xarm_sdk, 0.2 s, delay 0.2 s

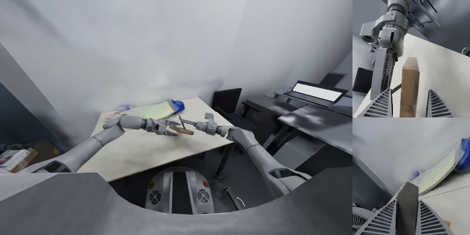R 367 -39 149, 52 85 -11, 60 -45 -67, 37. L 296 6 129, 33 -80 -50, -61 22 -76, 66. Base. Camera -233 25 617, 81 -1 -59, -2 -100 -1
right.set_servo_cartesian([367.4, -38.8, 148.9, -99.2, -47.4, -24.5])
right.set_gripper_position(259)
left.set_servo_cartesian([295.7, 6.3, 129.4, -123.5, -24.4, -141.9])
left.set_gripper_position(468)
base.move(0.0, 0.0, 0.0)

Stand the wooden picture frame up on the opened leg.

right.set_servo_cartesian([367.4, -38.8, 148.8, -99.3, -47.4, -24.4])
right.set_gripper_position(0)
left.set_servo_cartesian([298.7, 3.4, 127.4, -123.4, -24.4, -142.0])
left.set_gripper_position(162)
base.move(-0.2, -0.3, 0.0)
